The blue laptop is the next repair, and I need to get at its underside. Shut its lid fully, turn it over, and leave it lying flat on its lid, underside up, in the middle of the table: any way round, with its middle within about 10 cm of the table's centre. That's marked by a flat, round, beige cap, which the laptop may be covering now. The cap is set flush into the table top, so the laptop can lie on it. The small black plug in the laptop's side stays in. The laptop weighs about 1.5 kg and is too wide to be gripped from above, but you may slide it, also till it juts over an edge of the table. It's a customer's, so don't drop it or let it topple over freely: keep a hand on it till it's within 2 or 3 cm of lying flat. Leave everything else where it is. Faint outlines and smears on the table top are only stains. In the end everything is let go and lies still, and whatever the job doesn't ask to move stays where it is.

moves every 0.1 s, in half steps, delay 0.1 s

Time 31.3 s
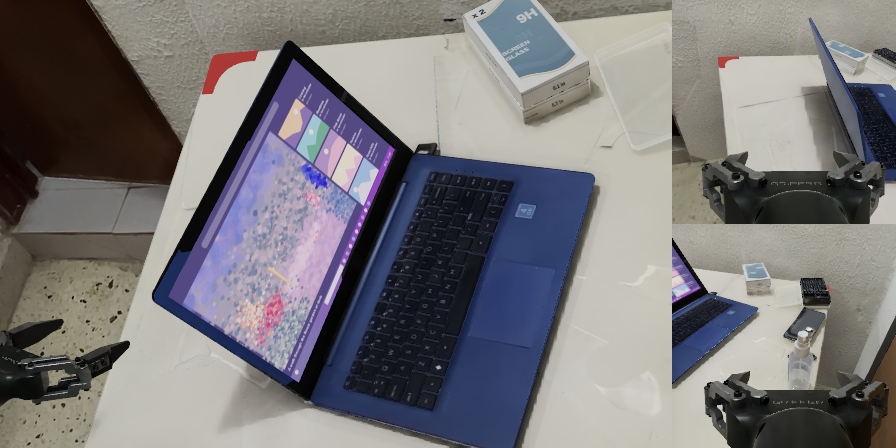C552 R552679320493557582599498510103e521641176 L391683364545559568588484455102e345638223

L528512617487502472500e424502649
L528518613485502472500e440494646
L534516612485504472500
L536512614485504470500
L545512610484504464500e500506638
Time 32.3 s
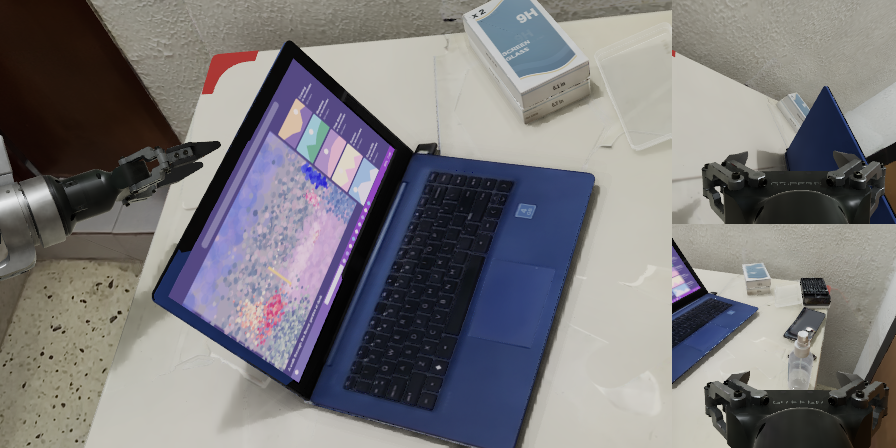C552 R552679320493557582599498510103e521641176 L420686418582531548552424461102e340648292

L537512524495500495500
L528506511
L511504504
L506500501e491488508
Le489486506
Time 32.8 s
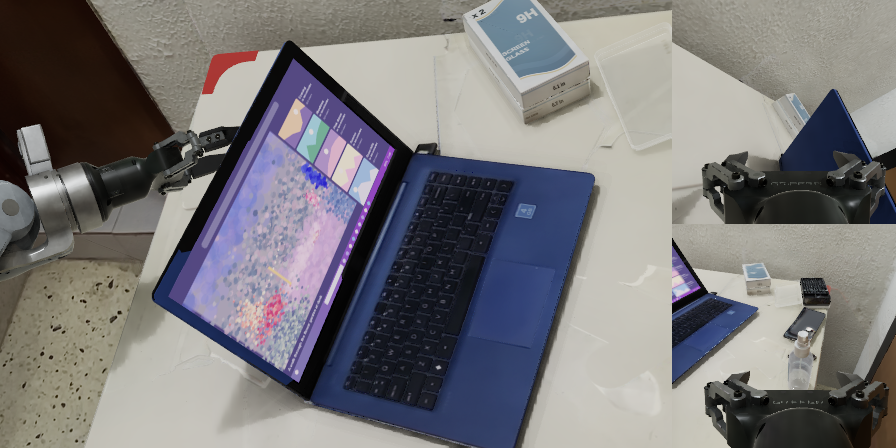C552 R552679320493557582599498510103e521641176 L426687421583531547550422463102e344649298

hold
hold
hold
hold
hold
hold
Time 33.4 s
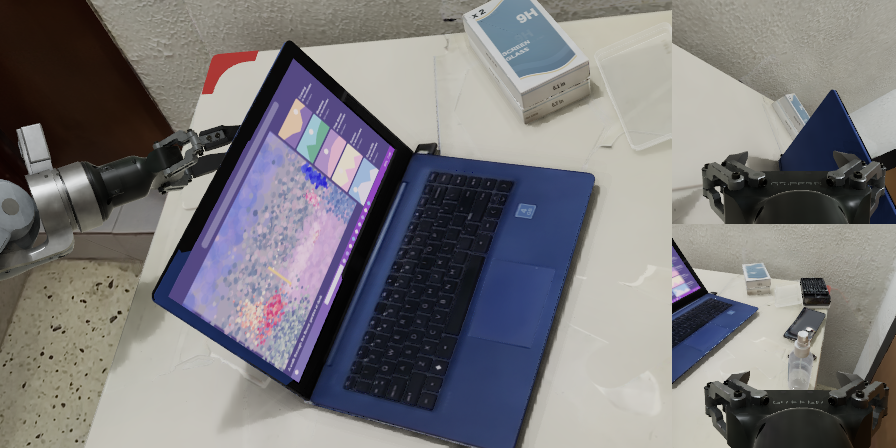C552 R552679320493557582599498510103e521641176 L426687421583531547550422463102e342647299

hold
L506496497
L511492492498498500500
L527482479490494502500
L541476468484494503500e471476487
L563466455478494504500e470472491
L567470452475490508500
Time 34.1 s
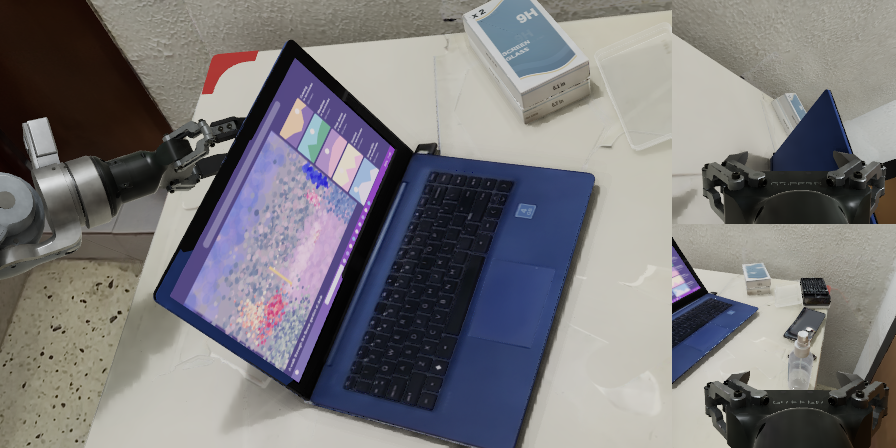C552 R552679320493557582599498510103e521641176 L431684418577539550555420477102e340646297

L585464439474490504500
L585470439472488503500e497492509
L570476449476492502500e492480522
L552482463483496505500
L529492479492498501500
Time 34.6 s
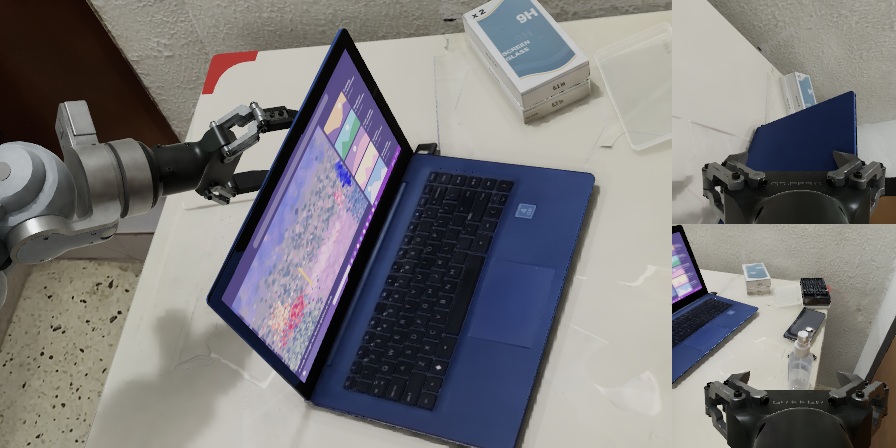C552 R552679320493557582599498510103e521641176 L446679407569555548561421503102e338643297

L518494489
L507498495
L505500495e496494503
L505500495
L505500495
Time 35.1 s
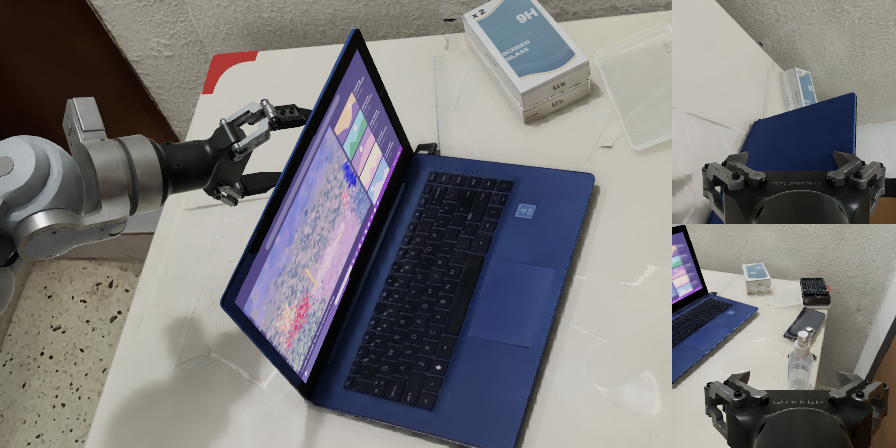C552 R552679320493557582599498510103e521641176 L448679406569554548560420503102e339643299

L505500495
L503500495
L504500497
hold
hold
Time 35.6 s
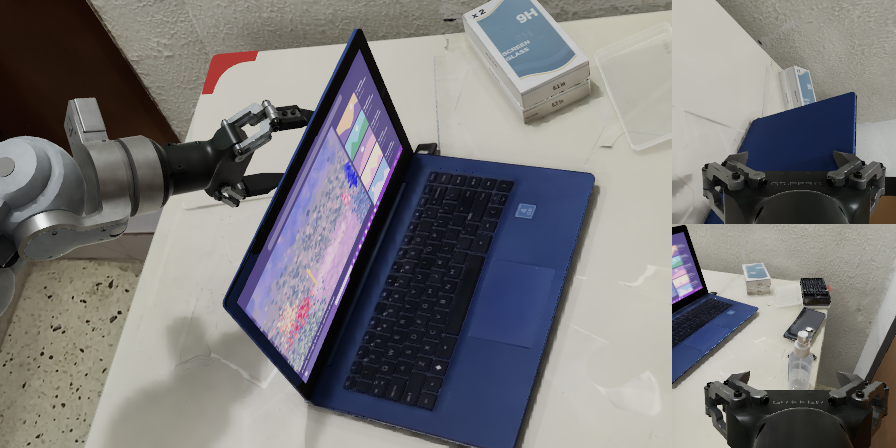C552 R552679320493557582599498510103e521641176 L449679405570554547560420502102e340644300

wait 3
L512498490492496501500
L525498481485492505500
L556498460471484507500
L578500444459478509500e561534550
L596502433455478510500
L593508437453476510500
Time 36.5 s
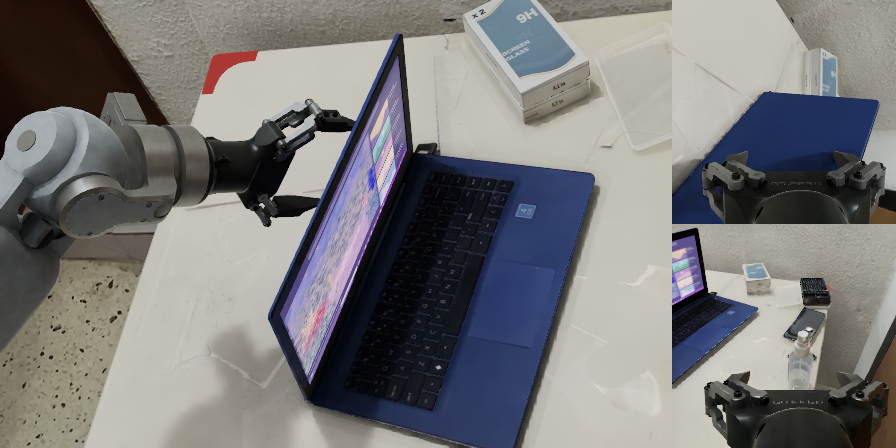C552 R552679320493557582599498510103e521641176 L462681395557572539563431536102e352649308

L589518440451474509500
L586526445449472511500
L581540449449472511500
L579550454447472511500e592484565
L568570460447472513500e581476557
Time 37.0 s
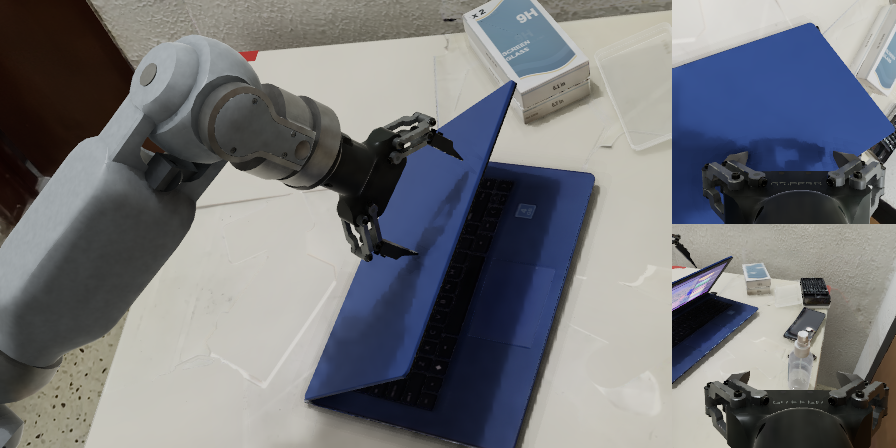C552 R552679320493557582599498510103e521641176 L483687380545588516555459573102e377654322

L560580469448470517500
L550594471454474514500
L539598481459476511500
L517588491473484509500e535500504
L506572497487492504500e513498502
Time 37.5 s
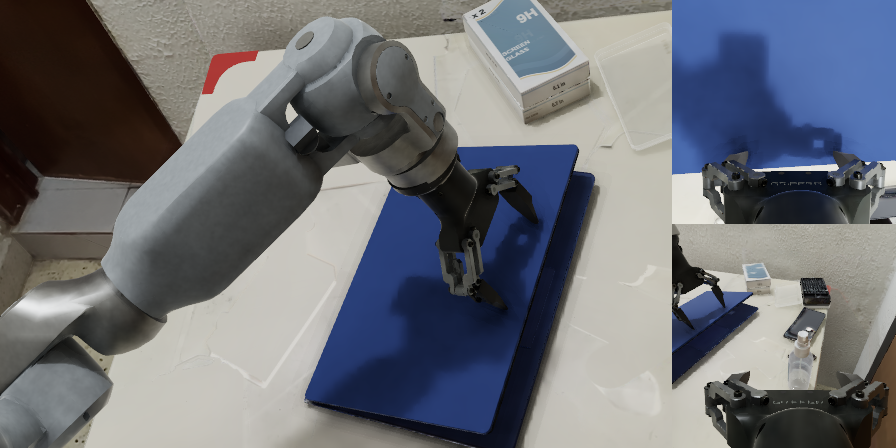C552 R552679320493557582599498510103e521641176 L499709371536592486540498592102e396653330

L495544507496494503500
L496528503
L500514498
L498508498
L495508497
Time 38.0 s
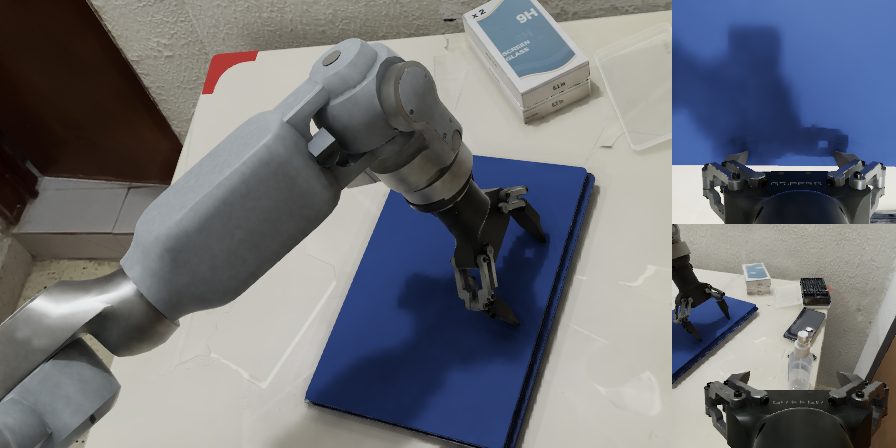C552 R552679320493557582599498510103e521641176 L499714372535593487537499593102e398653330

L495508497
L495508497
L495508497
L496508499
L496508499
L495508497
L495508497
L495508497
L496506499
L496506499
L510496496
L524486496
L552488495
L569490500
L558512504
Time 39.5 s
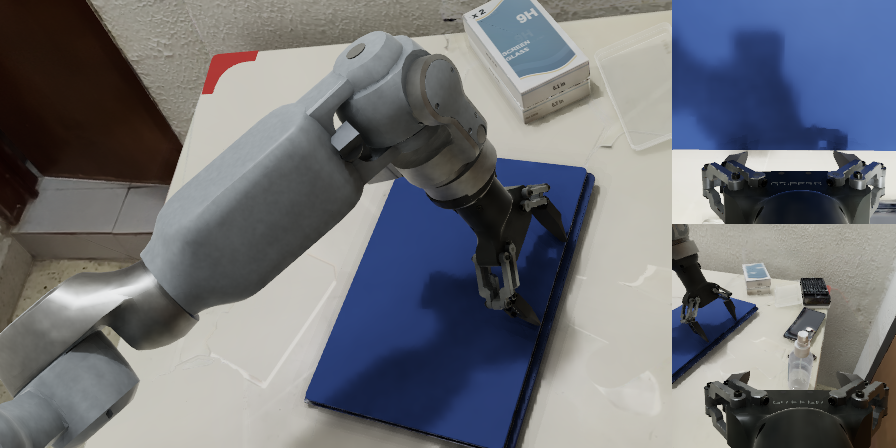C552 R552679320493557582599498510103e521641176 L506713371535592485538500592102e403652331

L538530510
L514536510
L503530508
L490518510
L487506508
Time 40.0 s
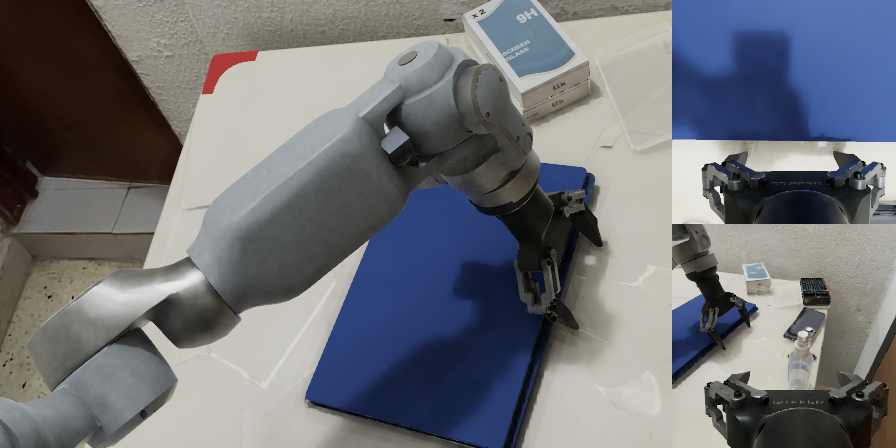C552 R552679320493557582599498510103e521641176 L513720372535593486537500593102e411652330

L474498515
L462496517
L440498527500496502500
L415504539501490504500
L395512549503486504500
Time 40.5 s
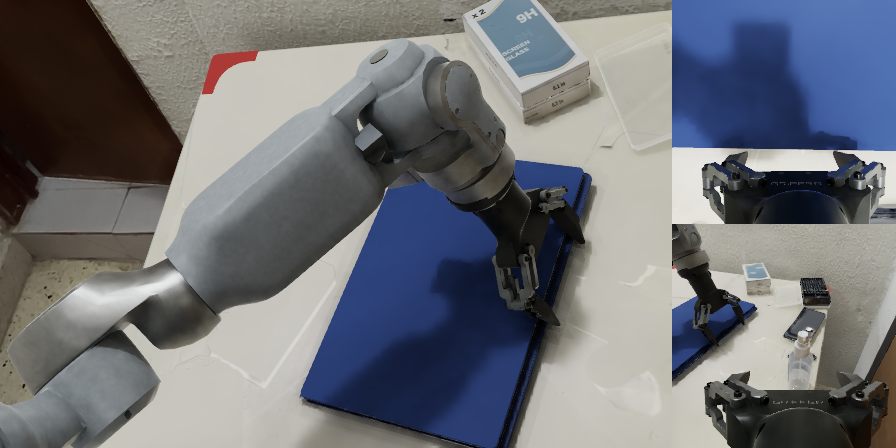C552 R552679320493557582599498510103e521641176 L507718374537592485537500593102e406653330

L383516551503486506500
L378518547501486508500
L374522546501486508500
L371524543501484508500
L500500500500500500500
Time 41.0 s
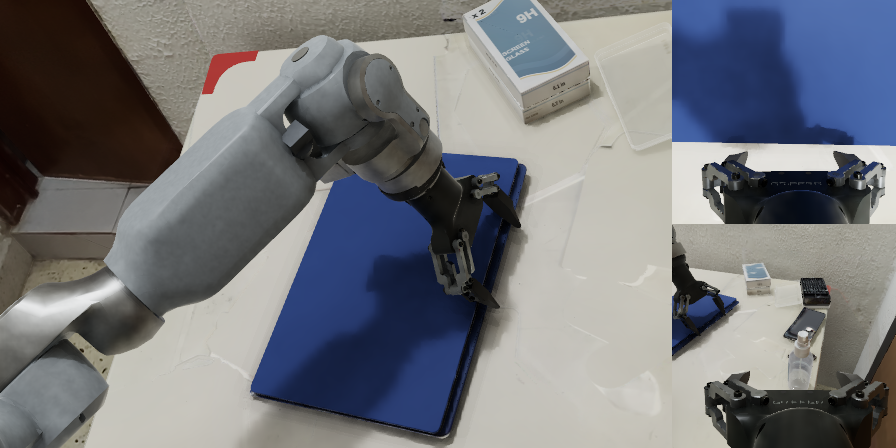C552 R552679320493557582599498510103e521641176 L492716380540591488532499595102e394653329

L500500500500500500500
L480504501
L493498505
L512492498
L501494504
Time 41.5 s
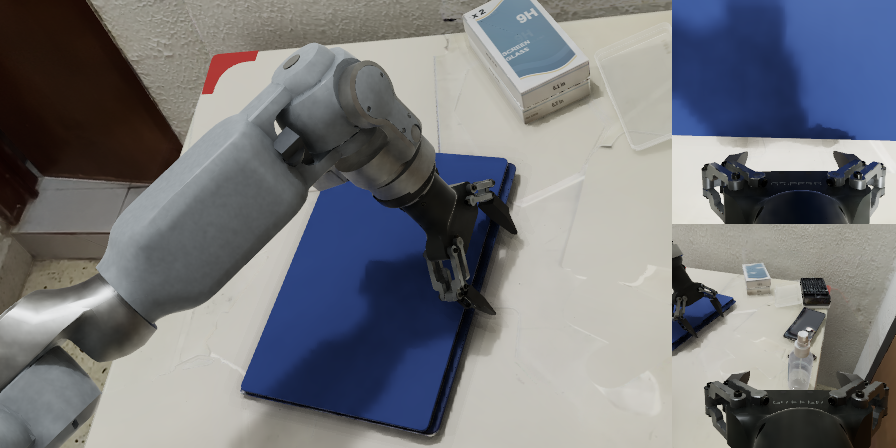C552 R552679320493557582599498510103e521641176 L492717378540591487532500595102e393653329

L501494504
L500500510504500511500
L499504518508502523500
L503504518511502529500
L499510520511502531500
L499508516509502531500
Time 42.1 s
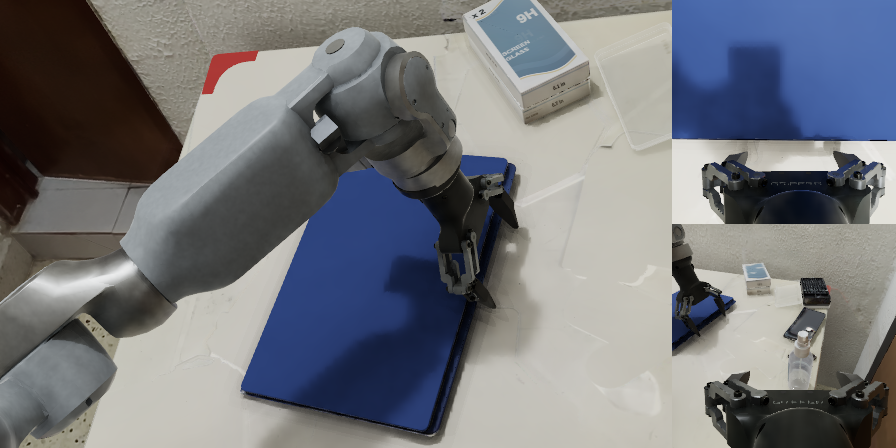C552 R552679320493557582599498510103e521641176 L492718381525597492534499594102e399649333

L498506514509500531500
L494502511505500517500e519464527
L493500505e493474519
L475498519
L474498513
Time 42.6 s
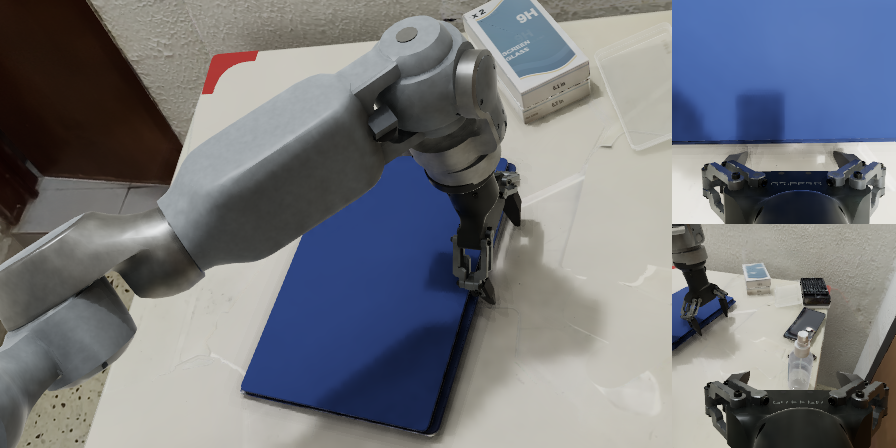C552 R552679320493557582599498510103e521641176 L490720384509600497535500594102e404642339

L466496516502496500500
L455498520502494500500
L438500527500492502500
L426504531500490502500
L418506532501488504500
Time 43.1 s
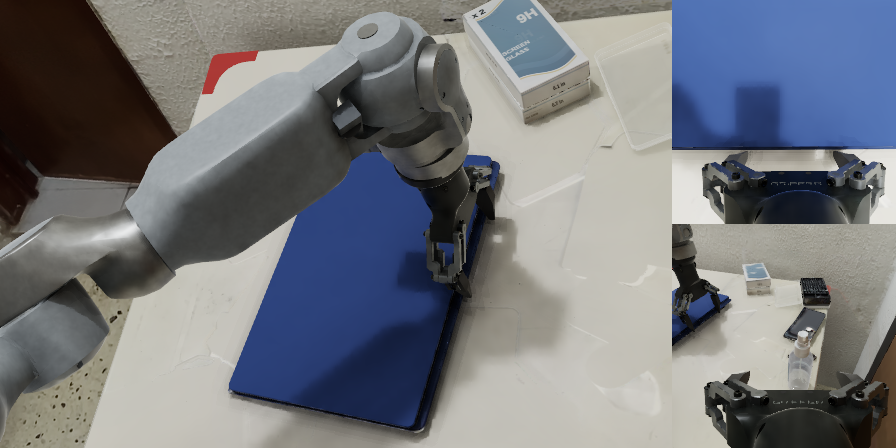C552 R552679320493557582599498510103e521641176 L484718386511599497533499594102e398642339

L414510531501488504500
L413510527501488504500
L411510526501488506500
L500500500500500500500
L500500500
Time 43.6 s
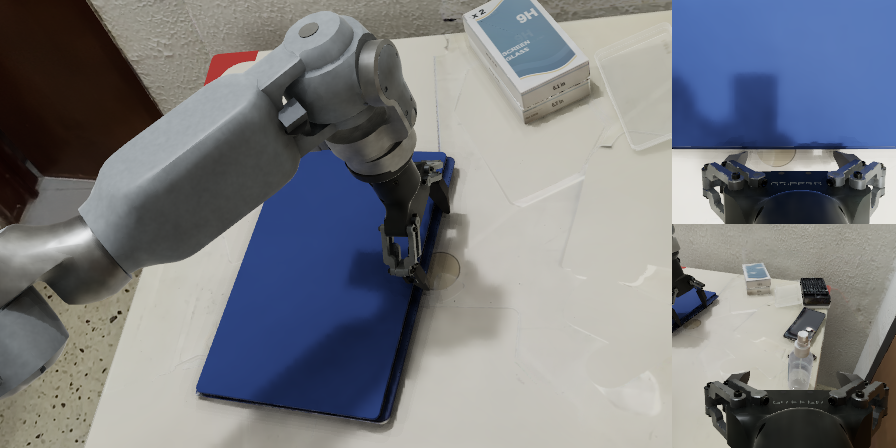C552 R552679320493557582599498510103e521641176 L472718390511599498527499596102e390642339

L512500490
L487498504
hold
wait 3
L497506507501498504500
L492512514502496510500
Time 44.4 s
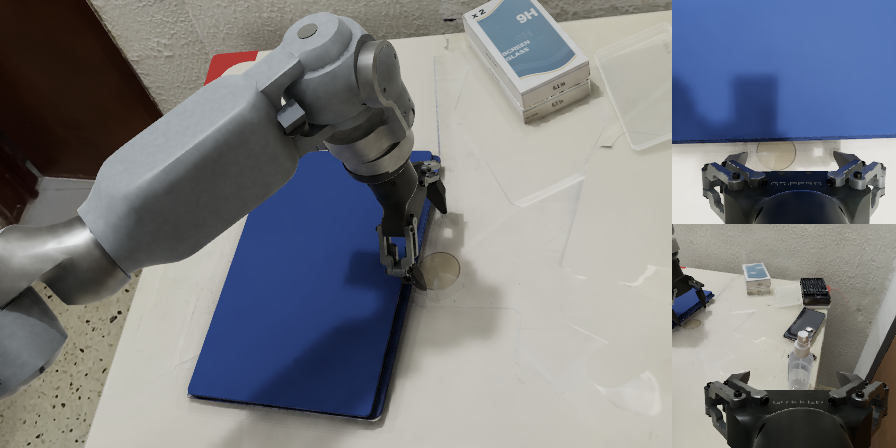C552 R552679320493557582599498510103e521641176 L472718390510599498528499596102e390641339

L491512516502494512500
L491510516502494510500
L490506510501496506500
L489502506
L485498509
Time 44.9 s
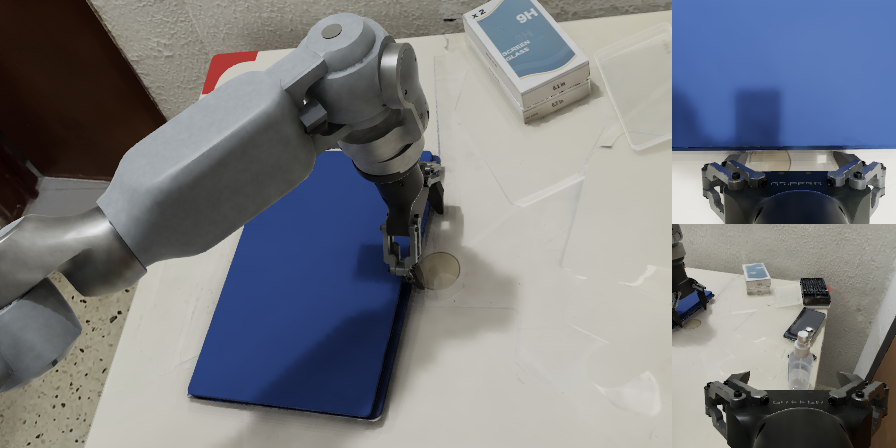C552 R552679320493557582599498510103e521641176 L471721392504600499526500596102e393640340

L477498510
L466498514
L456500516502496502500
L450502519503492504500
L448504517501492504500
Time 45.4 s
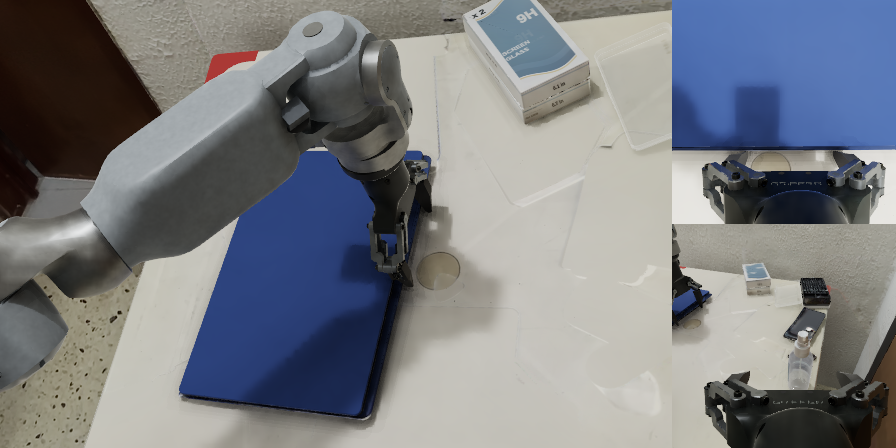C552 R552679320493557582599498510103e521641176 L466720393505600499525500597102e389640339

L446506517501490504500
L442508516501490504500
L442510514501490504500
L440510515501490504500
L437510513501490504500
